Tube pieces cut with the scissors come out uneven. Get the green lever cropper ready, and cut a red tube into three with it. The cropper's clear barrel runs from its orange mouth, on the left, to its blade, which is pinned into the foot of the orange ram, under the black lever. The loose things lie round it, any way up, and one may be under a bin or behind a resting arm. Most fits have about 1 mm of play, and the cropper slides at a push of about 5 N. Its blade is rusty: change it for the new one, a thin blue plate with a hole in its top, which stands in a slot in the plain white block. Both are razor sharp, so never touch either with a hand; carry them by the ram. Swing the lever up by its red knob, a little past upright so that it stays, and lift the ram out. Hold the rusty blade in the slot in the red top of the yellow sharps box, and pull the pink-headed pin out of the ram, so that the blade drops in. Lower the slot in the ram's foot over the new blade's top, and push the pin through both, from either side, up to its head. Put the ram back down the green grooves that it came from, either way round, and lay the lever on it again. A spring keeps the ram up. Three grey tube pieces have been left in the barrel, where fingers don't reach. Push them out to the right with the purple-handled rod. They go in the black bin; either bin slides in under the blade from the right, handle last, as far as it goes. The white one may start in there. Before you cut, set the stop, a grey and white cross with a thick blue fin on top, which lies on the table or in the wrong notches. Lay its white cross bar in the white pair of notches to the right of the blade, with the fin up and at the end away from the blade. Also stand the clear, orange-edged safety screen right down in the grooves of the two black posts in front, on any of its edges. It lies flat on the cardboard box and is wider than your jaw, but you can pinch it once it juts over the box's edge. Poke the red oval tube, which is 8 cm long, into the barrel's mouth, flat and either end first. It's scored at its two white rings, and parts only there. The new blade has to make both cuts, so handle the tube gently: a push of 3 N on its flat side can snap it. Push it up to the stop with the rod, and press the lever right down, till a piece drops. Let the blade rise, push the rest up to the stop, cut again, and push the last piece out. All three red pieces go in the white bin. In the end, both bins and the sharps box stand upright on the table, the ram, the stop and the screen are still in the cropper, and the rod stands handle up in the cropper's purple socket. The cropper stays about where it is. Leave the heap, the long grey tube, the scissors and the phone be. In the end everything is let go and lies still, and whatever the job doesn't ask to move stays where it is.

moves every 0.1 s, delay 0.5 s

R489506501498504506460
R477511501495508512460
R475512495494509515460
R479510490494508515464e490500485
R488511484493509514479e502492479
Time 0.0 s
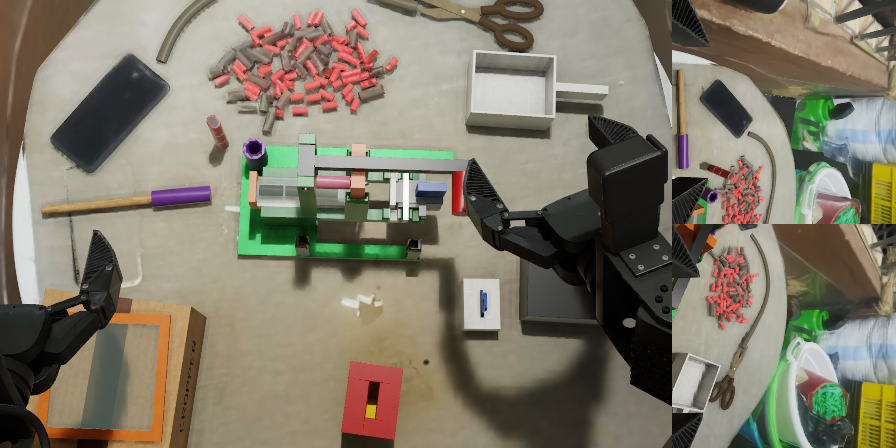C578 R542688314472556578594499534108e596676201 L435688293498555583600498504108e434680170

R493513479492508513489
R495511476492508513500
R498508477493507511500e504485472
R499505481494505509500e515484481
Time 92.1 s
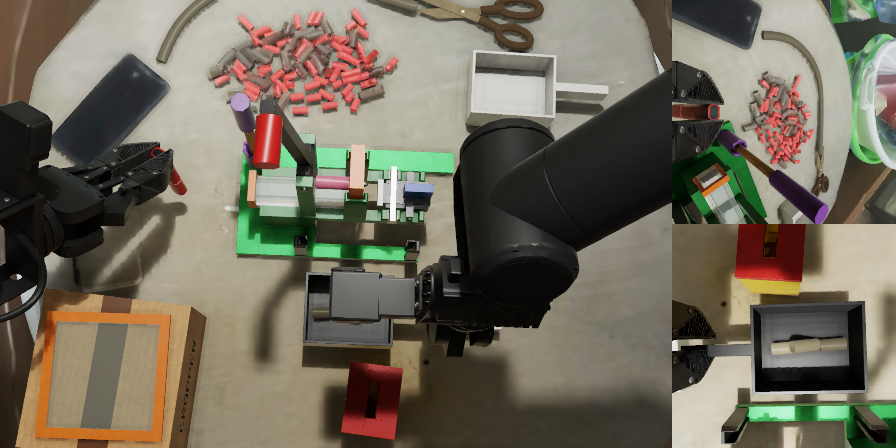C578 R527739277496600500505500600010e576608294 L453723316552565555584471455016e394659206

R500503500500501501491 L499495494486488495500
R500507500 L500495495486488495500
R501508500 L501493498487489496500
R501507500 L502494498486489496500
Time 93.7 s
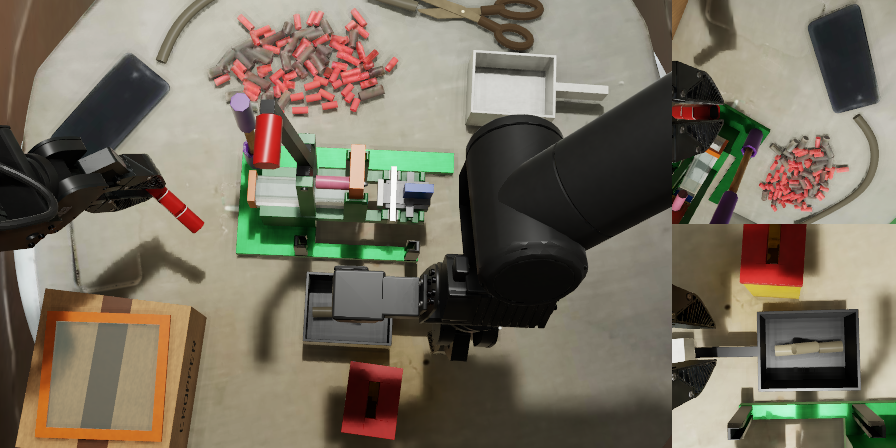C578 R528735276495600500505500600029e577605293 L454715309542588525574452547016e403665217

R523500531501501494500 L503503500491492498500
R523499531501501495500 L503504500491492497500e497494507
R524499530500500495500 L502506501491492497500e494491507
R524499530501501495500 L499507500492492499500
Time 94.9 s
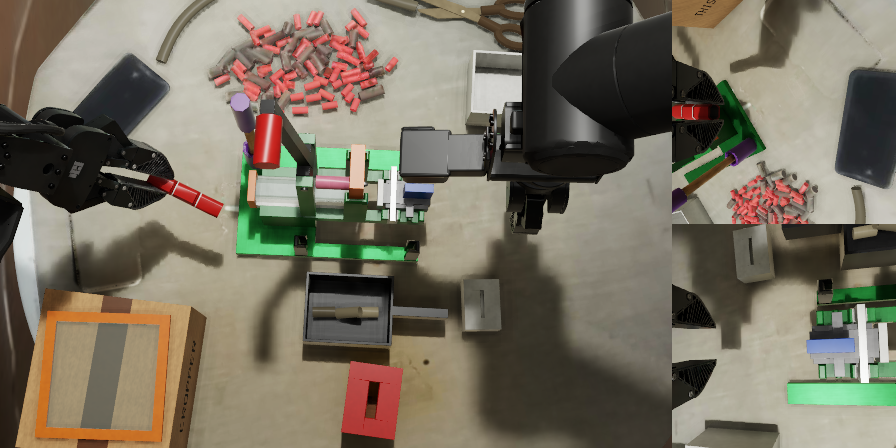C578 R552731308511599499507500600029e582596291 L455720310546589507544470585016e403662224

R525492529501501505500 L498510501492491498500
R524492529501501505500 L499509501491491498500
R523492528502501506500 L500508501492491497500
R521494525502502505500 L500507502494492497500
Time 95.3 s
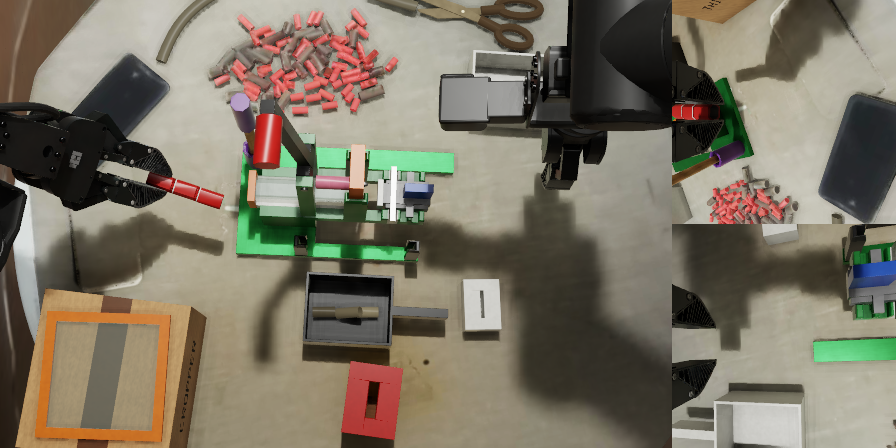C578 R560729319509600499507500600029e587594289 L454724311547588504531480593016e403662226

R516496517501502503500 L500506501495495498500
R510504512500500502500 L504505500496497499500
R508510508 L508502500498498499500
R507512505500501501500 L509502499498498499500
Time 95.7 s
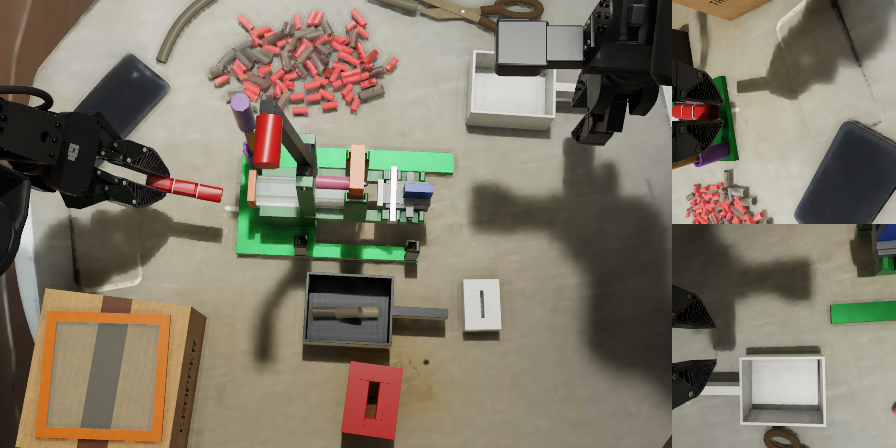C578 R568726330501600500507500600029e594594286 L453728311550587500517490598016e406663227

R504510504e503511500 L508502498
R504508504 L507503498
R503507503 L506503498499499500500
R503506503500500501500 L505503498
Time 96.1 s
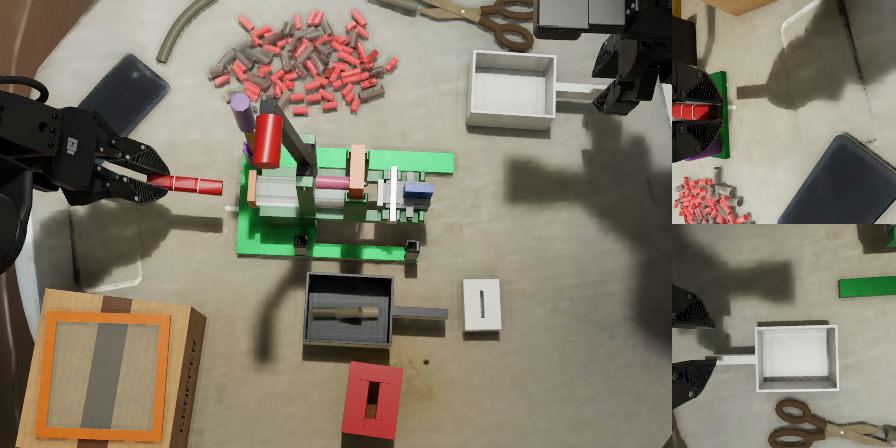C578 R573726337496600501507499600029e598596284 L453730312552585498509496600016e408664229

R502506503 L506502498498500499500
R503506503 L506502498
R502504502 L505501499499499500500
R501502502 L503500499
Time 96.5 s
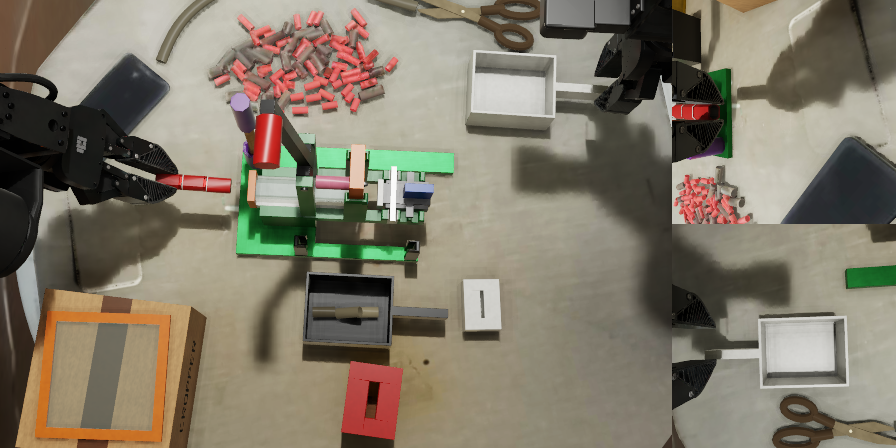C578 R575730339495600501508499600029e599600285 L455730312552585498506498600016e409665229

L503500499
L502502498
L502502498
L502502498
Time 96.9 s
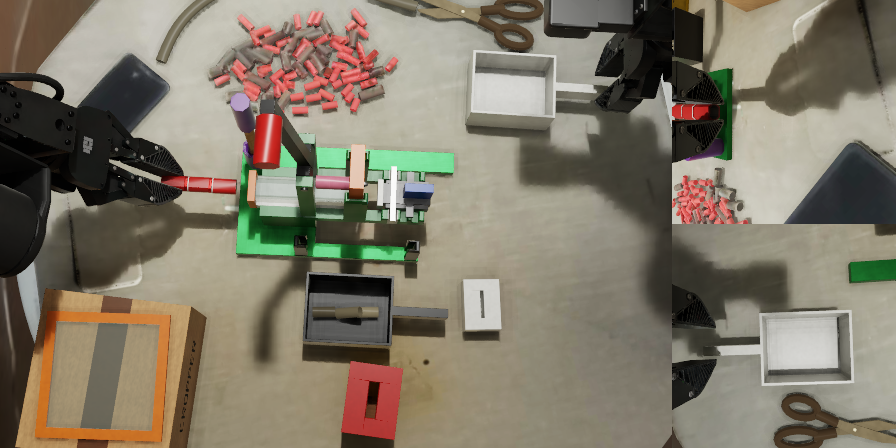C578 R576732340494600501508499600029e599602285 L456731312553585497505500600016e410665229

L502501498
L502501498
L502501499
L502501499
L502501499
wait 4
R499508500500500501494
R498517500500500501494
R499522498499500500495
R498522498
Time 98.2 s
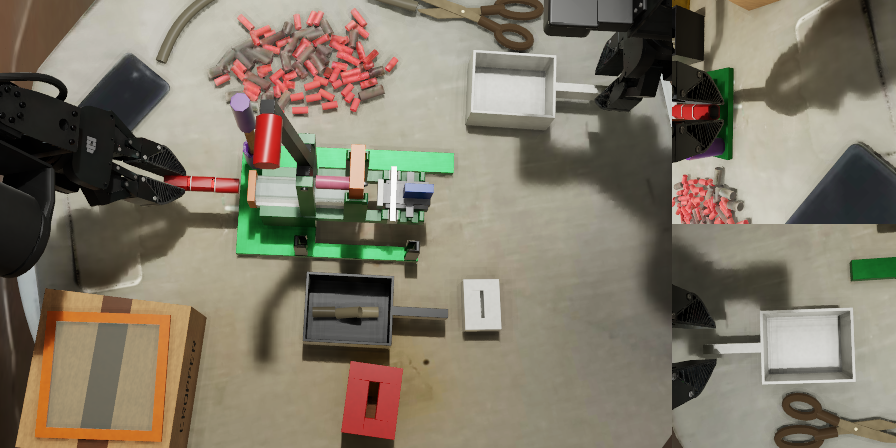C578 R576732340494600501508499600029e598603285 L457731312553585498505500600016e410665229

R499515499
R500510499
R499504500500500500476
R499501500500500500476
R499500501500500500485
